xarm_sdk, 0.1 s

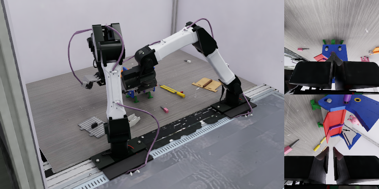R 219 14 118, 69 -31 -65, 67 -5 74, 10. L 319 118 92, 0 -22 -98, 100 -7 2, 0. Camera -726 720 745, 71 -50 -50, -58 -82 0
right.set_servo_cartesian([218.8, 14.3, 118.5, 131.4, 9.7, 74.7])
right.set_gripper_position(90)
left.set_servo_cartesian([318.5, 118.0, 92.0, 178.8, 12.7, 85.6])
left.set_gripper_position(0)

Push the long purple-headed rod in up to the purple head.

right.set_servo_cartesian([218.8, 14.3, 118.4, 131.4, 9.8, 74.7])
right.set_gripper_position(84)
left.set_servo_cartesian([319.7, 108.7, 86.9, 179.6, 13.3, 85.3])
